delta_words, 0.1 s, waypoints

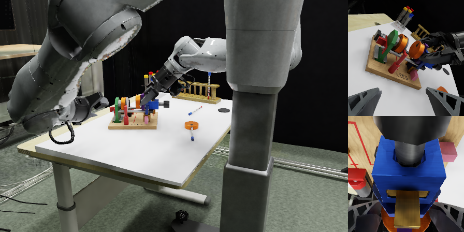R -125 296 1044, -71 71 -2, 3 0 -100, 52. L -225 272 848, 34 30 89, 80 -59 -11, 49. Camera 389, 0 32 95, 100 0 0

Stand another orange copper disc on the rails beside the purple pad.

R down 6 cw 1 tipright 1 close 41 L right 0 tipaway 0 open 1
